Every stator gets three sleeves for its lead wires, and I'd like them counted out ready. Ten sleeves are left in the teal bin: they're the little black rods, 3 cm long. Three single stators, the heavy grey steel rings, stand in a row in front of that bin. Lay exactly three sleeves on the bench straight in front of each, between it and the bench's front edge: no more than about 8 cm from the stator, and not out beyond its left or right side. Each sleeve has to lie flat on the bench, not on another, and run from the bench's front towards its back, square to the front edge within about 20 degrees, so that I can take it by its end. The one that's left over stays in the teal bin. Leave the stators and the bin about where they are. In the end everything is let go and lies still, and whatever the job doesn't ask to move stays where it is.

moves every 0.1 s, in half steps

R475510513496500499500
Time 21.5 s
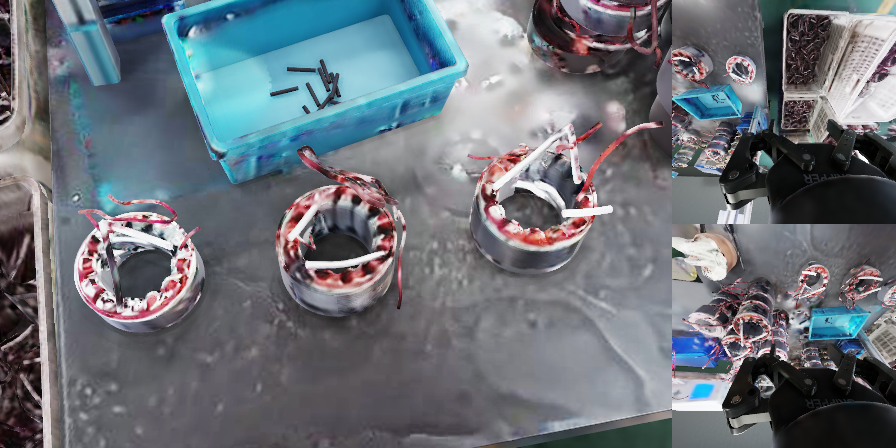C563 R567618361489587547403502474088e590575212 L393619315488588545403499476088e442575173

R450518527492498498500
R426526542488498498500
R433522542490500498500
R427522549488502500500
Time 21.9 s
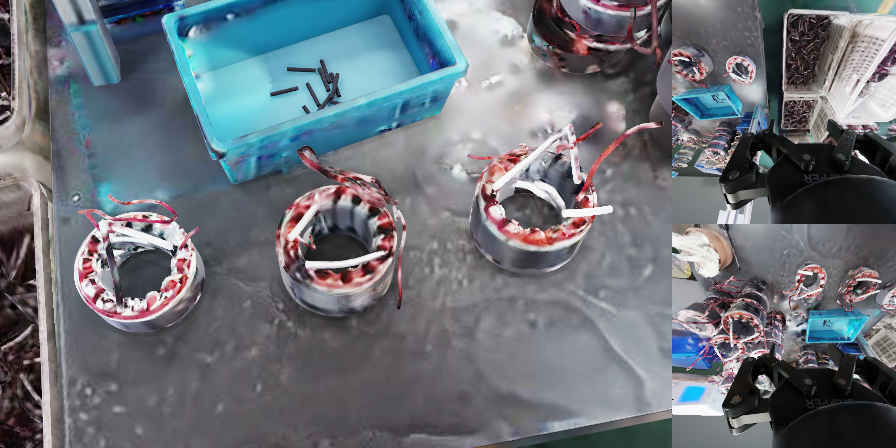C563 R560622364491589544404504472088e590570218 L393619315488588545403499476088e442575173

R424522552487502502500
R415524557487502502500
R429516547489502502500
R427520549487502502500
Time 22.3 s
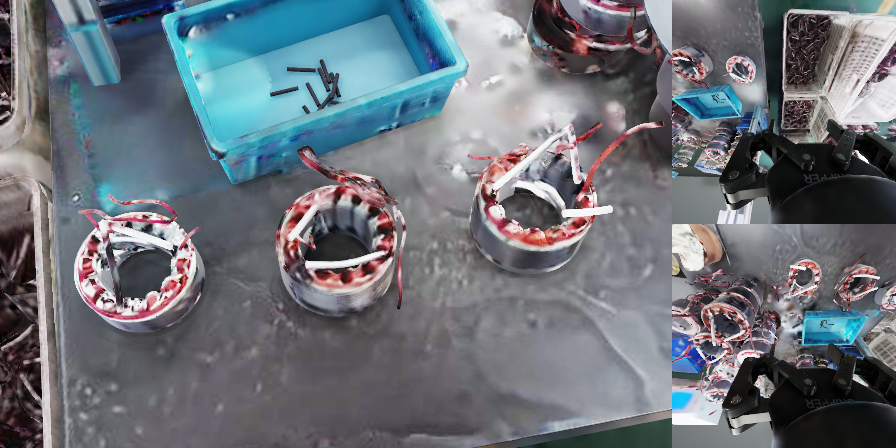C563 R551626369492591540404504471088e587561228 L393619315488588545403499476088e442575173

R423524550487502502500
R414528554487502502500
R428522545489502502500
R425526548489502502460
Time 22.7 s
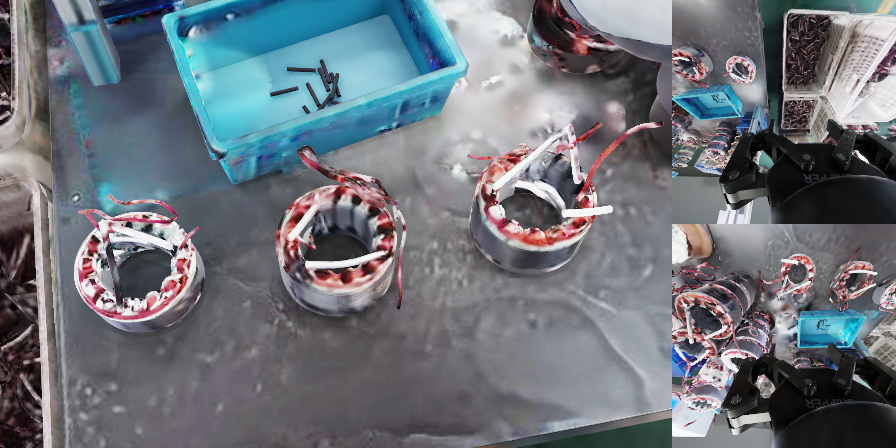C563 R542631374493593535405504470088e584555239 L393619315488588545403499476088e442575173

R423528550489502502460
R414534552487502502460
R428526543489502504460
R426532546489502504474
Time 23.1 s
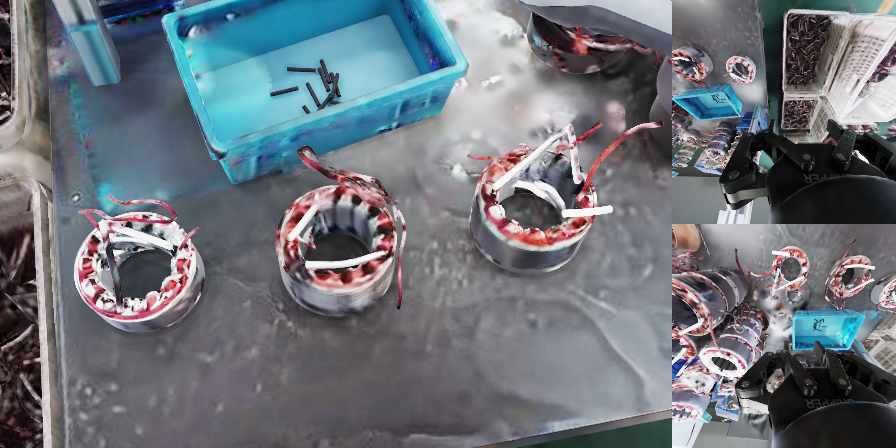C563 R533636379495595530405504469041e580551251 L393619315488588545403499476088e442575173

R423536548489502504482
R415540550487502502495
R429532541489502502500
R426536544489502502500
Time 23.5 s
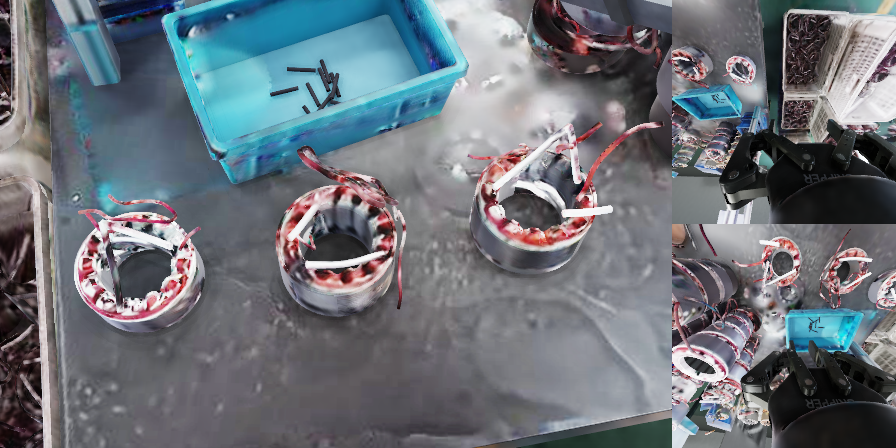C563 R525641384495596526405504469030e576549261 L393619315488588545403499476088e442575173

R427540547489502502500
R421546549487502502500
R435536542492502500500
R432542544490502500500
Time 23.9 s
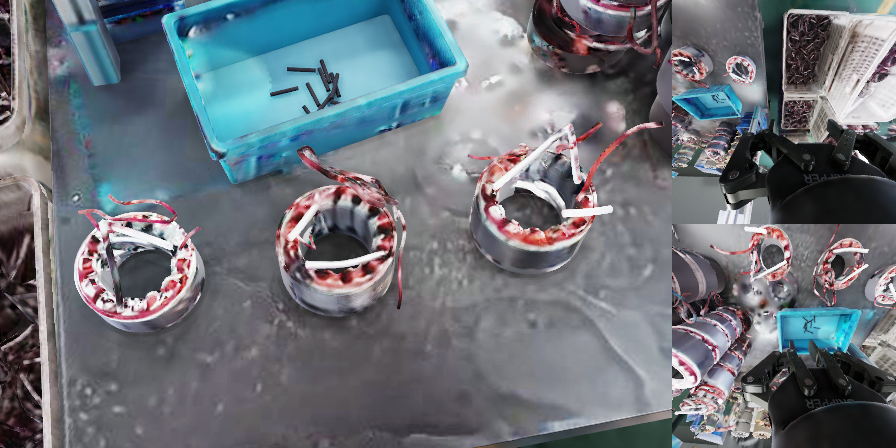C563 R515648389495598520405502468030e571548274 L393619315488588545403499476088e442575173

R432546546490502500500
R427552549488502498500
R443542540492502498500
R443548542491502496500
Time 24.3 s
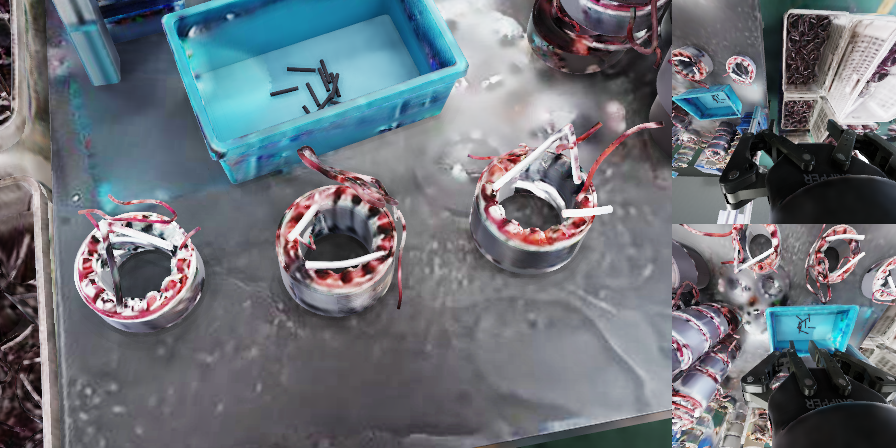C563 R507655393495599515406500467030e566550286 L393619315488588545403499476088e442575173

R443552542491502494500
R438558545489502494500
R450544537491502494500
R449552539491502494500
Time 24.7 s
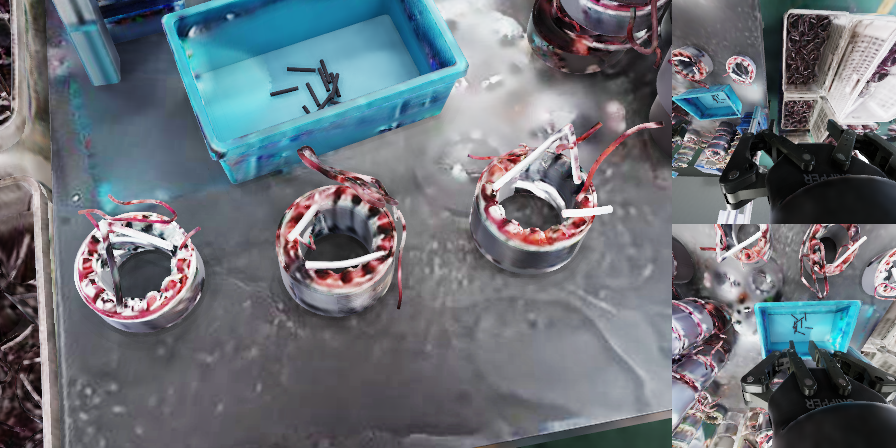C563 R499663397496599510406499467030e562553297 L393619315488588545403499476088e442575173

R449556539491502494500
R447560538489502494500
R455550534491502494500
R459546533493502495500
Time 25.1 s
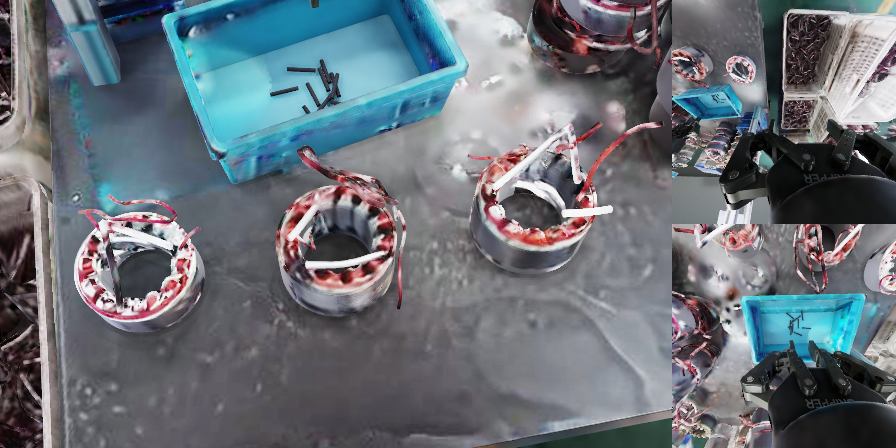C563 R493672401497600505406499466030e557558307 L393619315488588545403499476088e442575173

R466540530493502495500
R471534525495502495500
R473528521495502495500
R478524518497502495500
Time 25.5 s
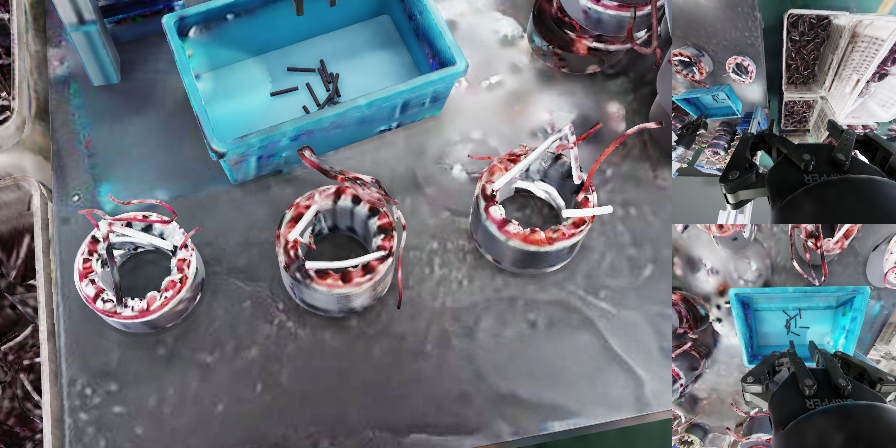C563 R489678403497600502406498466030e554563313 L393619315488588545403499476088e442575173

R480518516497502495500
R485514515
R487512516499502494500
R487512514499502494500
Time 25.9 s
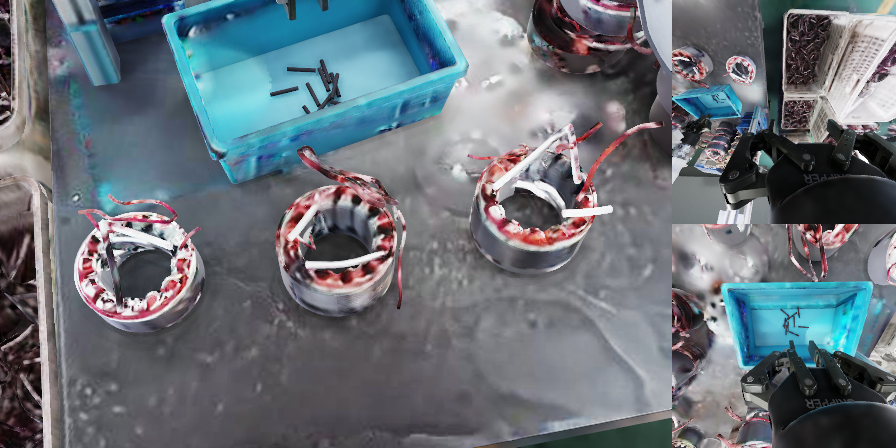C563 R487680404498600501406498466030e553565316 L393619315488588545403499476088e442575173

R487514514
R489510512
R494506511
R496502509
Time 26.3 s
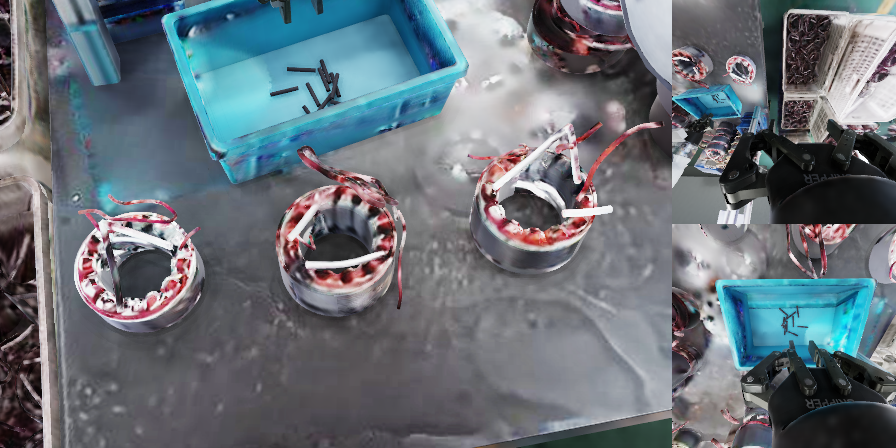C563 R486682405498600500406498466030e552566317 L393619315488588545403499476088e442575173

R498498508
R498498508
R498498508
R497498505
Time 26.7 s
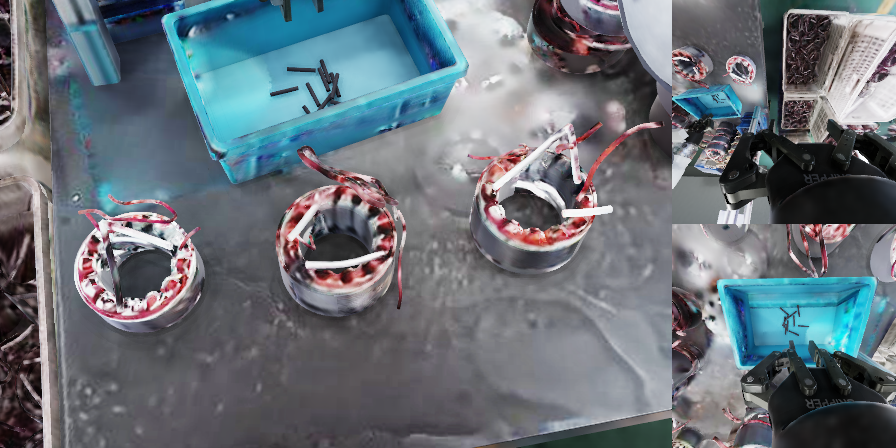C563 R486682405499600500406500466030e552566317 L393619315488588545403499476088e442575173

R497500505
hold
hold
hold
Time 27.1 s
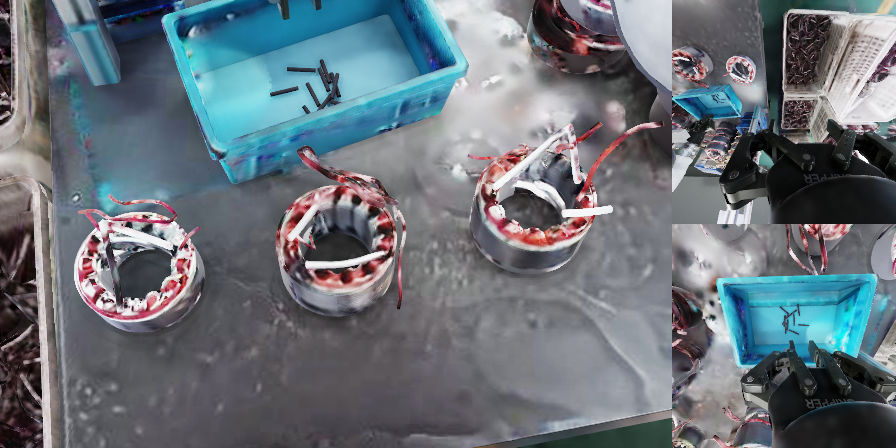C563 R486682406500600500406501467030e551567318 L393619315488588545403499476088e442575173

hold
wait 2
R495498495500516502494
R489498492500532502494
R484502487500544502494
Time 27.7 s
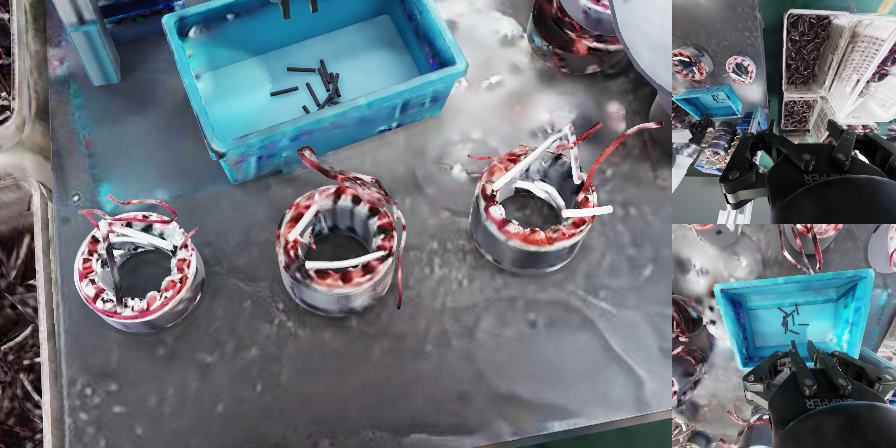C563 R485682406500600500403500475024e551567318 L393619315488588545403499476088e442575173

R480506486500550502500
R480512486499552504500
R482518488501552504500
R485522491501554506500
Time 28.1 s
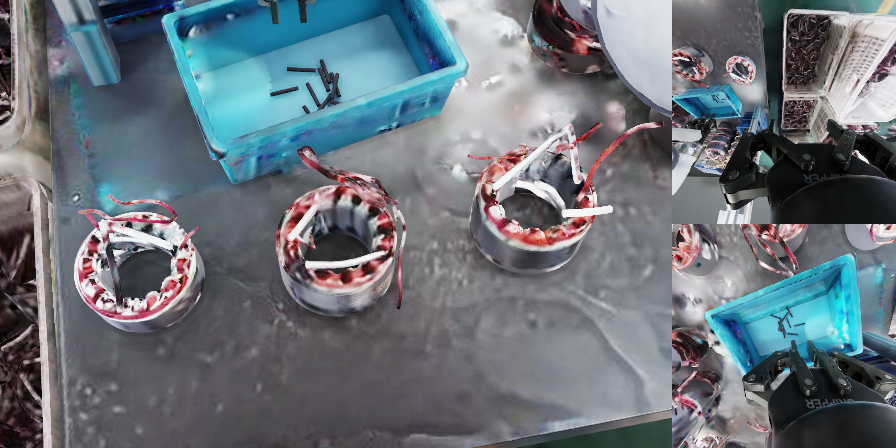C563 R483683404502600501400502501024e549568317 L393619315488588545403499476088e442575173

R485526491501554506500
R487528491500556508500
R488528489500556508500
R488528487500556510500
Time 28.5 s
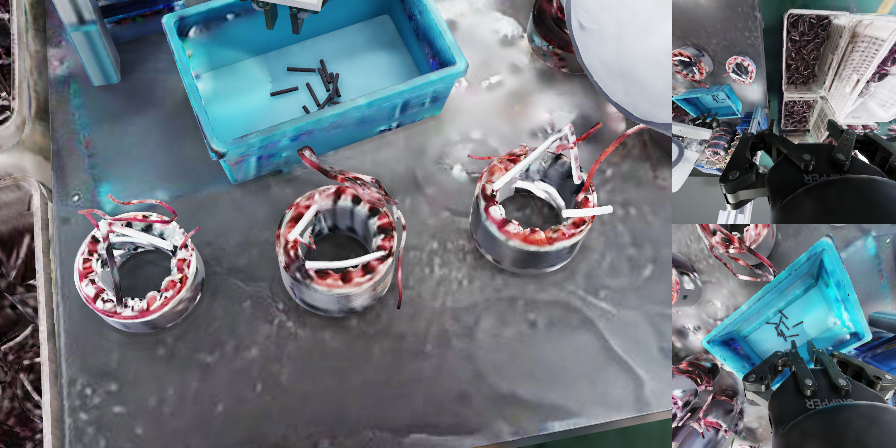C563 R481687404502600502404501528024e546569318 L393619315488588545403499476088e442575173

R488528487502556511500
R490526488502556511500
R492526488500556508500
R493526486500556508500
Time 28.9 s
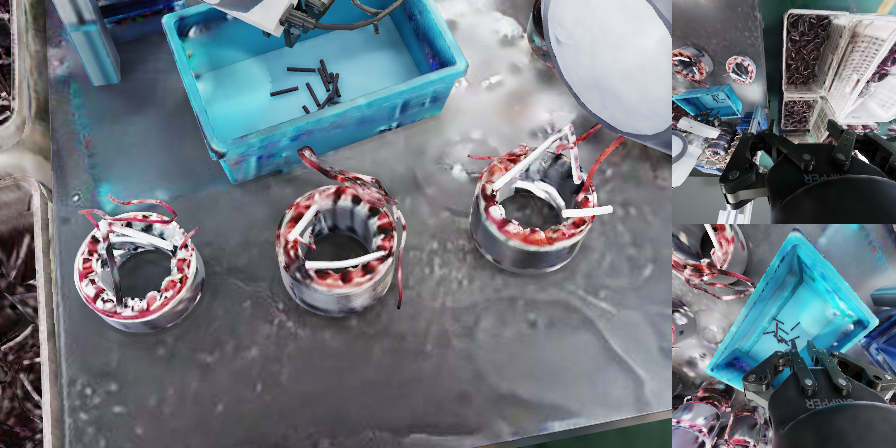C563 R480690403501600503416500554024e544570317 L393619315488588545403499476088e442575173

R492526488500556508500
R494528491500556510500
R494528491500556510500
R496528491502556511500
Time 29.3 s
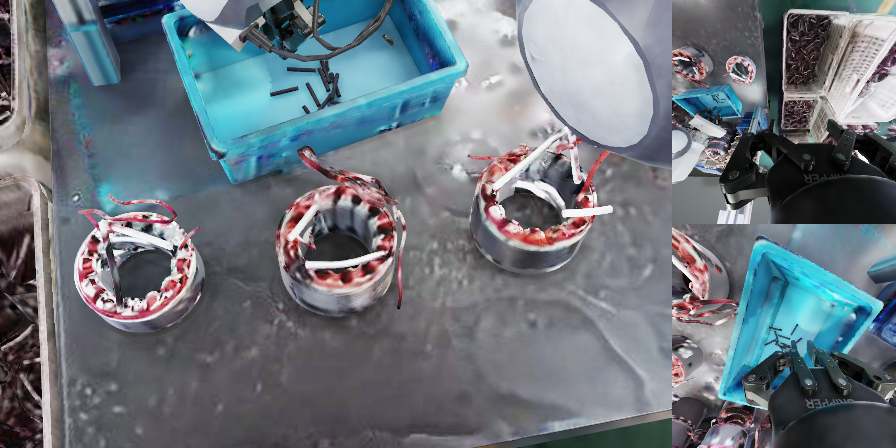C563 R479694403501600503433498574024e542571317 L393619315488588545403499476088e442575173

R498528491502558509500
R498528491502558509500
R498526491500558508500
R498534491500552508500
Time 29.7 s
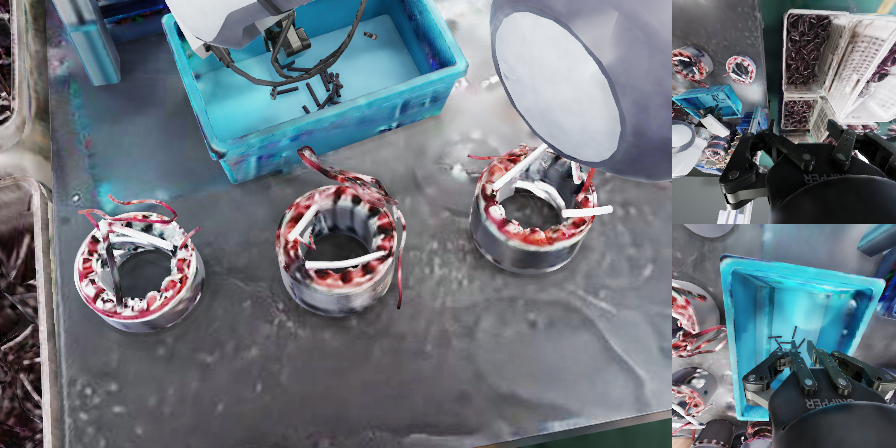C563 R479698402502600505457497590024e539572317 L393619315488588545403499476088e442575173

R497542493500550508500
R499556496500534508500
R501560496500522508500
R501558496500512508500
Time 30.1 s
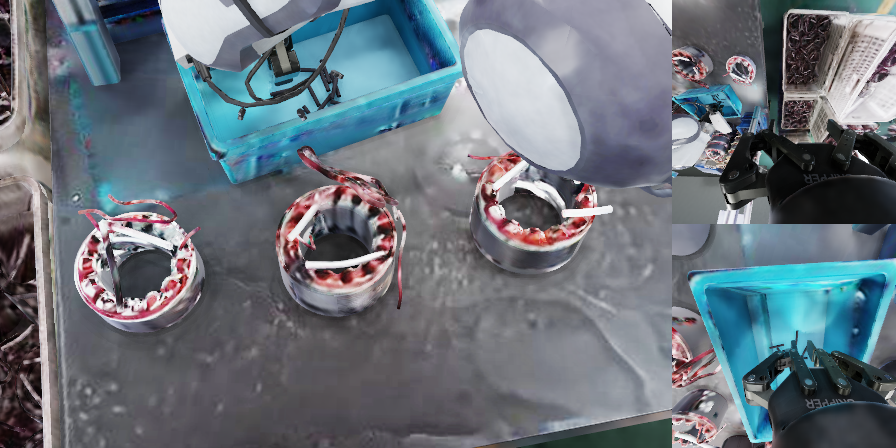C563 R478705402501600505471496596024e536575318 L393619315488588545403499476088e442575173

R502550498501508506500
R502538498501506506500
R500522498501504506500
R498514500501504506500
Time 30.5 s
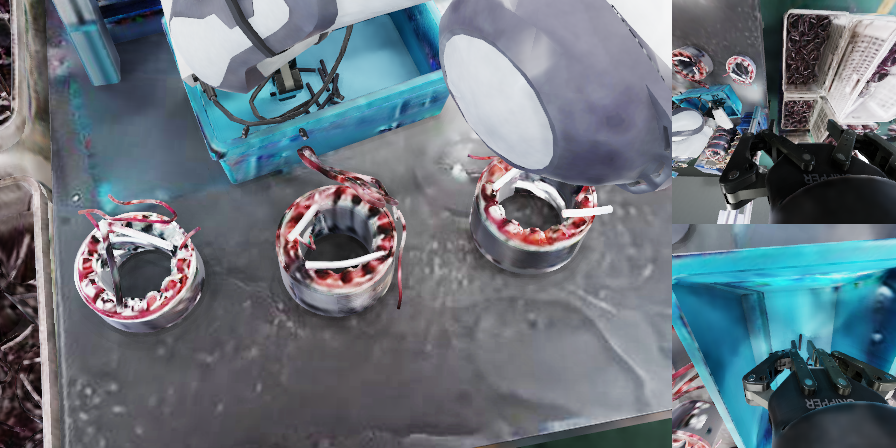C563 R479711401502600505472496596024e535578320 L393619315488588545403499476088e442575173

R498510500501504506500
R498510500501504506500
R498510500501504506500
R498512500501504506500
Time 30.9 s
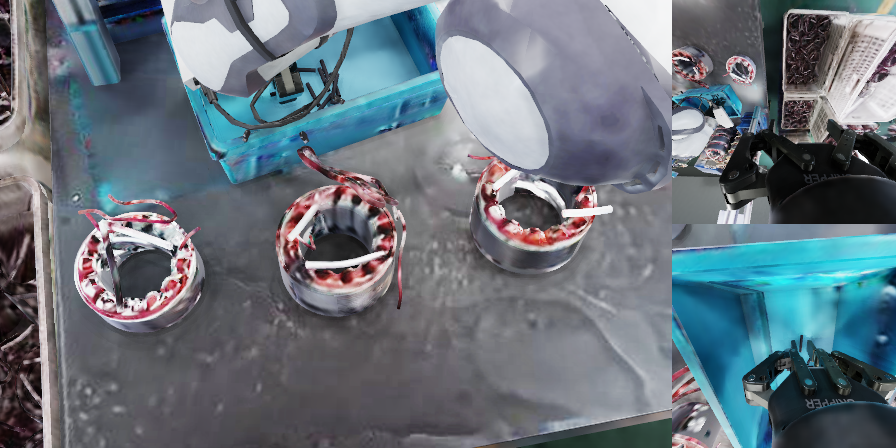C563 R479712401502600505472496596024e535579320 L393619315488588545403499476088e442575173

R498512500501504506500
R498512502501504506500
R498512502501504506500
R498512502501504506500
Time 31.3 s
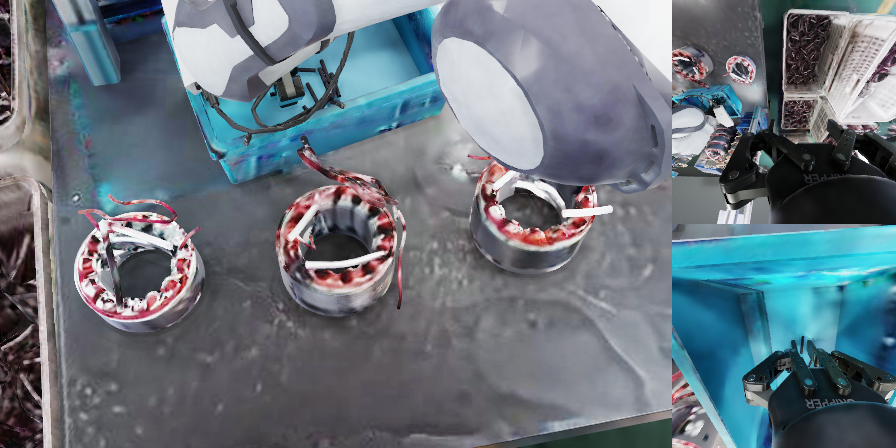C563 R479714401502600505472496596024e534579321 L393619315488588545403499476088e442575173

R498512502501504506500
R498512502501504506500
R498512502501504506500
R498512502501504506500
R498512502501504506500
R498512500501504506500
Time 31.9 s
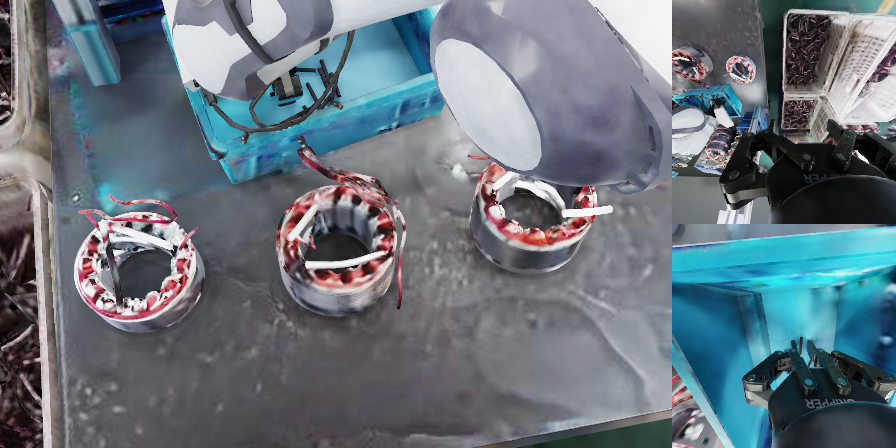C563 R478714402500600505474495596024e534579321 L393619315488588545403499476088e442575173

R500512498
R503512496
R503512495
R505512495
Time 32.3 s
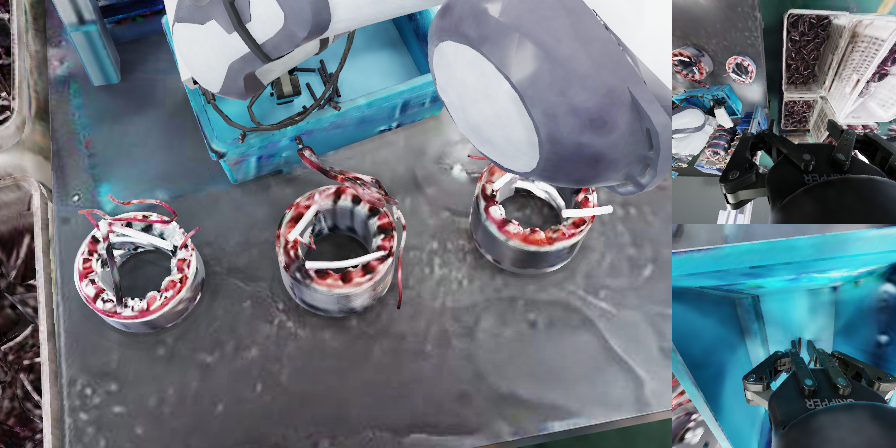C563 R478714402499600505475495597024e534579321 L393619315488588545403499476088e442575173

R505510495500496500476
R505510495500496500476
R505510495500496500477
R507508495500496500493
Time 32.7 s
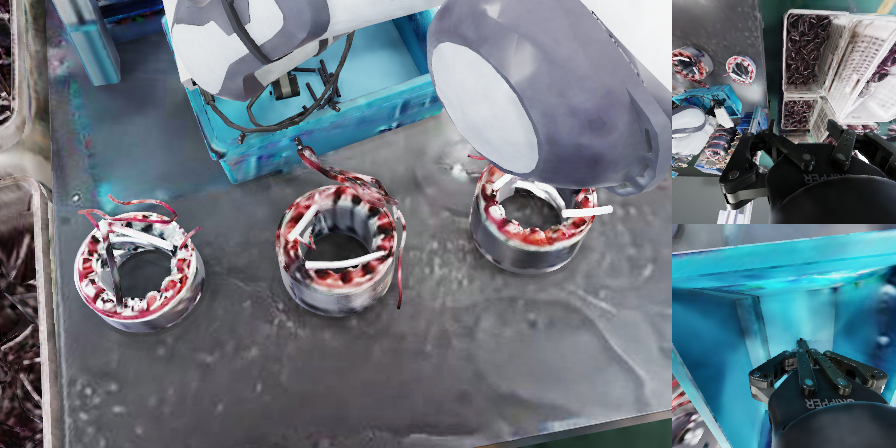C563 R478714402499600505475495597003e534579321 L393619315488588545403499476088e442575173

R500500500500500500500
hold
hold
R500500500500500500514
R503482496500500500496
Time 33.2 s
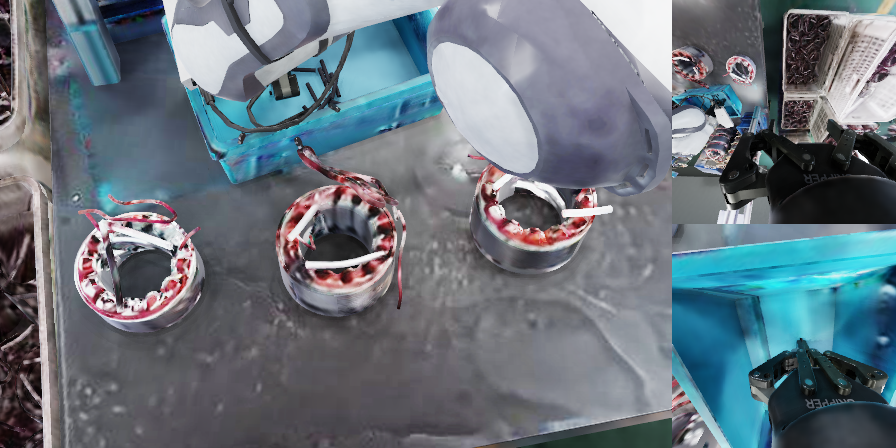C563 R478714402499600505475494597003e534579321 L393619315488588545403499476088e442575173

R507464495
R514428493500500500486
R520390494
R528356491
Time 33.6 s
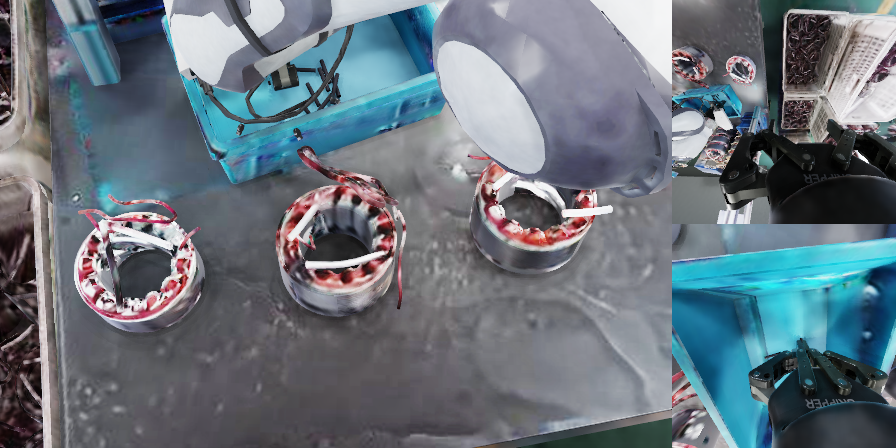C563 R478709404498600507476493597004e535577319 L393619315488588545403499476088e442575173

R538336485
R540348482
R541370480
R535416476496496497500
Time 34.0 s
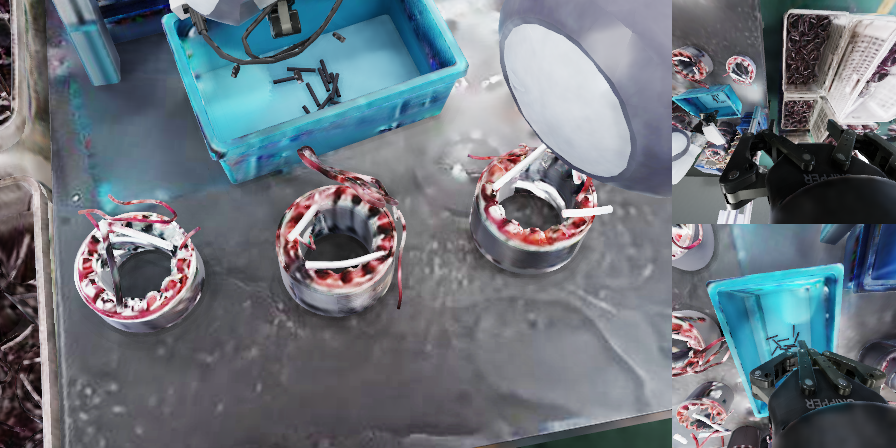C563 R480689405497600507478493597000e540569314 L393619315488588545403499476088e442575173

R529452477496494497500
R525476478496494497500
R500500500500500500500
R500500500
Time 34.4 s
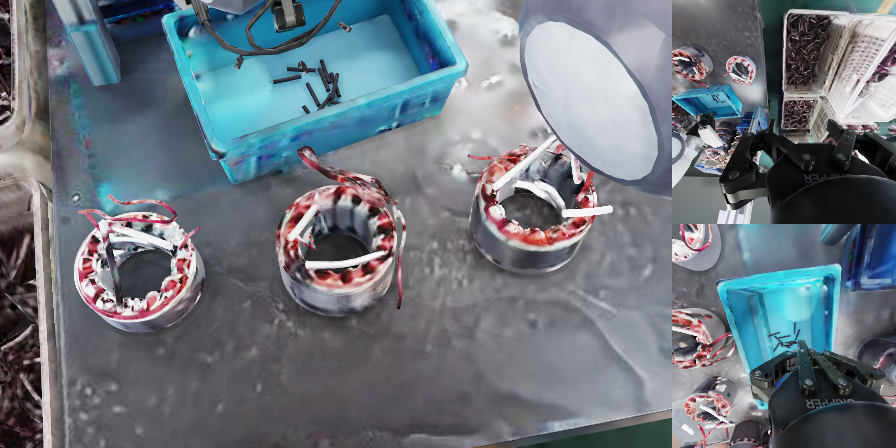C563 R481688404498600507478493597000e542567312 L393619315488588545403499476088e442575173

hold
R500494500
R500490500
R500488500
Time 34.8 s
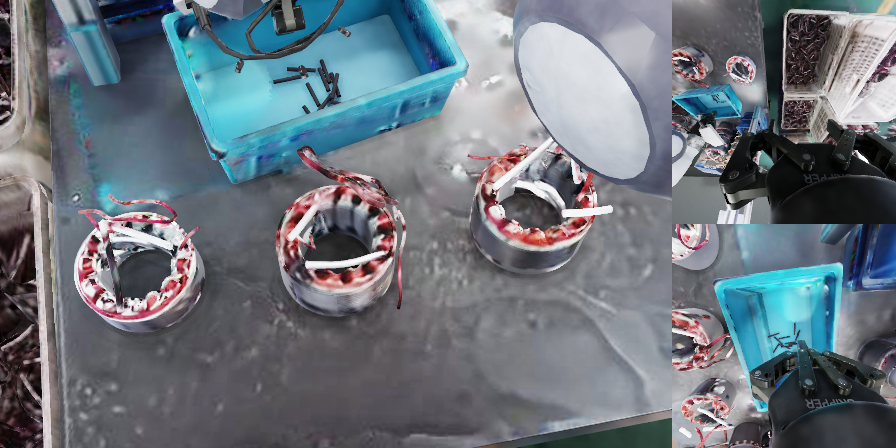C563 R481689404498600507478493597000e541568313 L393619315488588545403499476088e442575173

R500486500
R500486500
R503486495500484500524
R507488487500468498524
R510488480498454498523
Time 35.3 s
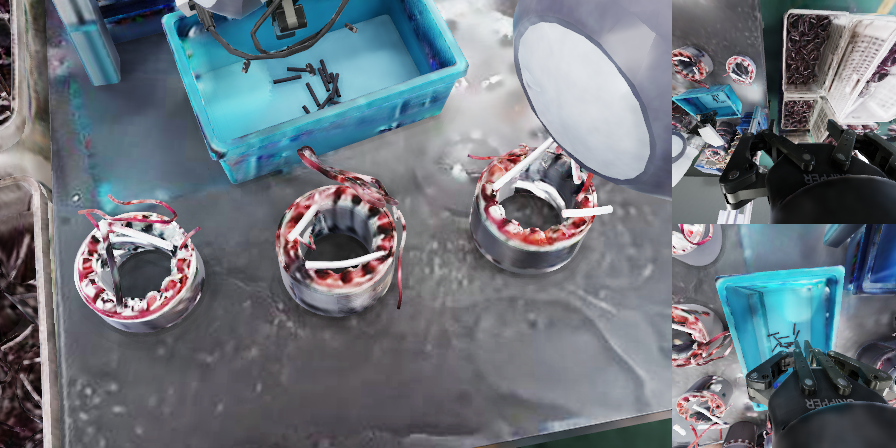C563 R480689404497600507471493595019e541568313 L393619315488588545403499476088e442575173

R515488474498446498511
R522488470498444498500
R527488467498442498500
R529486465498442498500
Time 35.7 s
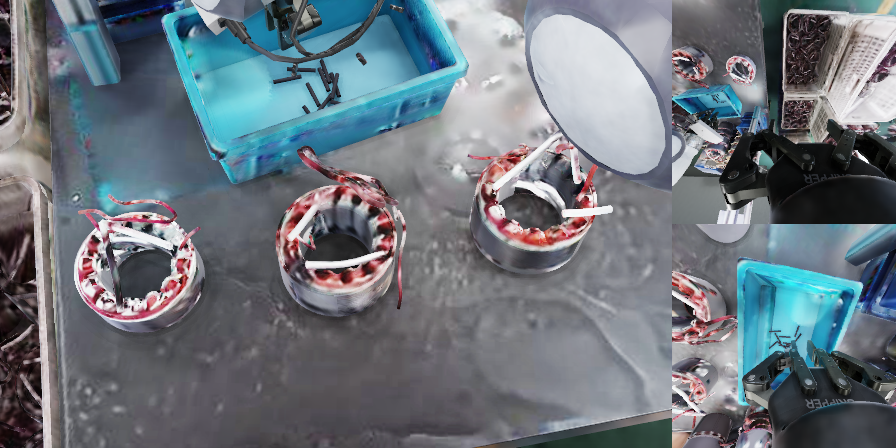C563 R481689402497600505448494585024e543567313 L393619315488588545403499476088e442575173

R529486465500442498500
R529486465500440498500
R529486465501440496500
R532486464501440496500
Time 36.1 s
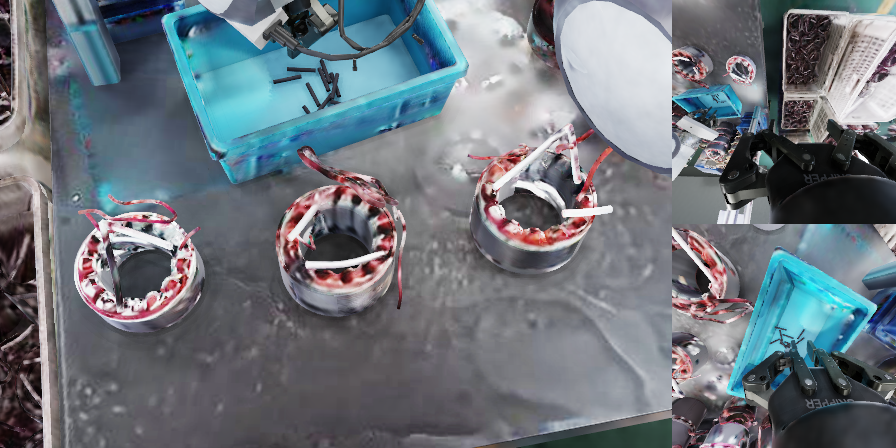C563 R482689399496600503427495568024e545566312 L393619315488588545403499476088e442575173

R531486465501440496500
R531488465503440496500
R533488468503440495500
R533494470503440495500
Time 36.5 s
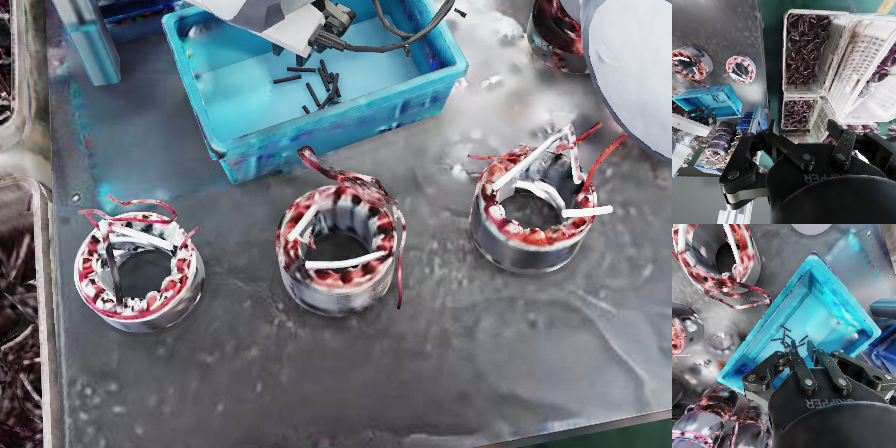C563 R483689396495600501411495545024e547564311 L393619315488588545403499476088e442575173

R530498471503440495500
R530502473503440495500
R529506477503440495500
R527508479503440495500
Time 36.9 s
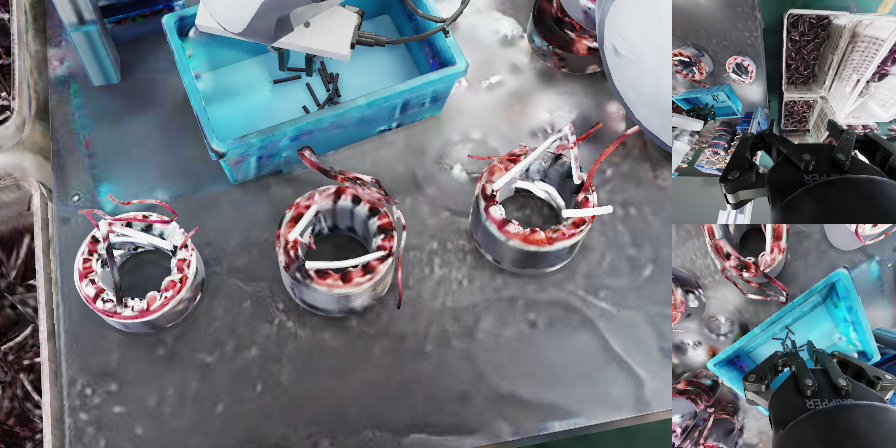C563 R485690393496600500403496523024e548564311 L393619315488588545403499476088e442575173

R526508481503440495500
R524510484503440496500
R523512486503438496500
R523516488503438496500
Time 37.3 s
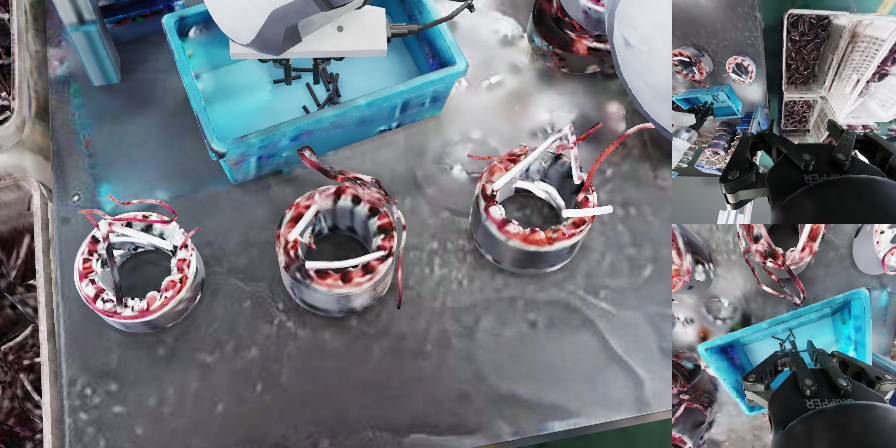C563 R486693391497600499400497492024e549564312 L393619315488588545403499476088e442575173

R520518490503438495500
R518522491503440495500
R516524493503440495500
R513540495503446496500
